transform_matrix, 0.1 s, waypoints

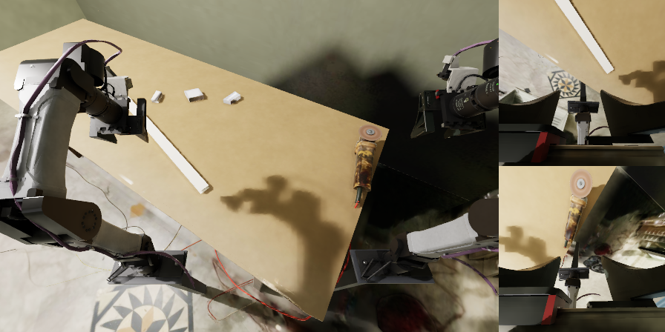R 276 -431 314, 47 -1 -88, 0 -100 1, 87. L 285 403 293, 43 3 -90, 4 -100 -1, 87. Camera -123 59 738, 57 1 -82, 0 -100 -1
right matrix: 0.882 -0.005 0.471 0.276 0.002 -1.000 -0.014 -0.431 0.471 0.014 -0.882 0.314; gripper: 0.087
left matrix: 0.901 0.039 0.431 0.285 0.032 -0.999 0.025 0.403 0.432 -0.009 -0.902 0.293; gripper: 0.087

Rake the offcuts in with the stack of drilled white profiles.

left matrix: 0.906 0.294 0.303 0.306 0.280 -0.956 0.089 0.373 0.316 0.005 -0.949 0.235; gripper: 0.082
